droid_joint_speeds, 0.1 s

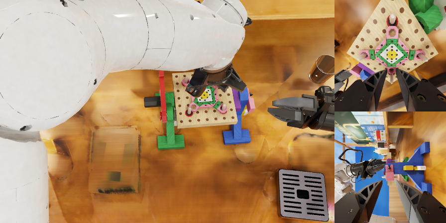R joints -24 -24 -26 -67 119 40 78, 389 -233 127, 24 97 0, 0 0 -100, 35. L joints -36 -97 51 -83 22 -37 -11, 455 -88 155, 19 -18 -96, 67 74 -1, 31. Camera 94 39 784, 42 -1 -91, -4 -100 0

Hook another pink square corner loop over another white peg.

[0.00, 0.00, 0.00, 0.00, 0.00, 0.00, 0.00, 0.60, 0.00, -0.01, 0.00, 0.02, 0.00, -0.02, 0.00, 0.70]
